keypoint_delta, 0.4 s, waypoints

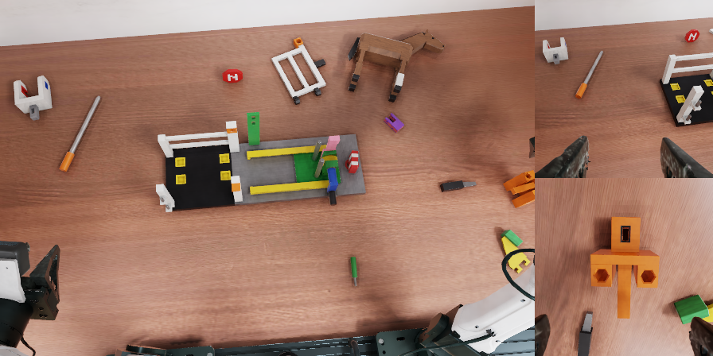R 545 785 286, 8 100 4, 31 1 -95, 83. L -327 654 112, 6 45 89, 100 0 -6, 40. Camera 910, 1 94 33, 100 -1 0

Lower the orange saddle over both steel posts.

R504530499498499505501499496 L499501500496499500505498500
